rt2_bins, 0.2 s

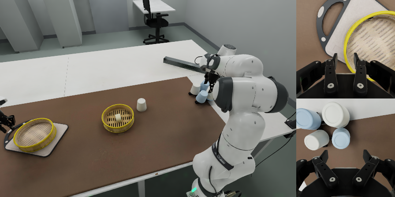R 532 -673 174, 17 1 -99, -98 14 -17, 84. L 556 609 126, 0 -3 -100, 8 -100 3, 39. Camera -213 -11 897, 71 -21 -68, -28 -96 0

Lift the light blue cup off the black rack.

0 130 127 118 128 128 123 10 128 128 128 128 128 128 138
